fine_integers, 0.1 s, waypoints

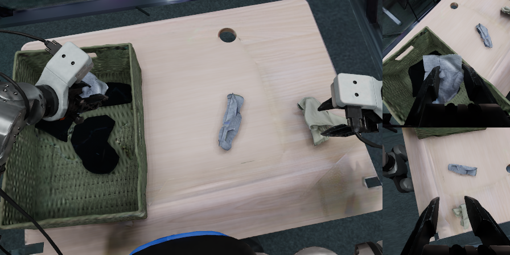R 234 -270 213, 14 55 -83, 97 -26 -1, 40. L 368 119 210, 40 -50 -77, -77 -64 1, 34. Camera 83 -2 734, 33 -7 -94, -20 -98 0
23366,-26999,21280,-21372,-16408,-6541,3974,36791,11856,20954,24501,-11466,8729,3439

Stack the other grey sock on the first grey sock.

23376,-27048,21343,-21359,-16420,-6563,3986,37780,4795,18839,22951,-13051,8388,0
